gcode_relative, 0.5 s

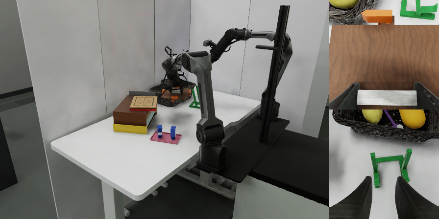R 351 -238 273, 55 10 -83, 17 -98 0, 24. L 386 5 171, 23 -57 -79, -92 -40 2, 50. Camera -441 1112 636, 59 -71 -38, -77 -64 1

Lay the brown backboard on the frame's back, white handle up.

T1 G91 G1 X0.0 Y0.0 Z0.0 A0.0 B0.0 C0.0 S24.0
T2 G91 G1 X29.3 Y50.0 Z11.4 A0.2 B0.4 C5.2 S38.9
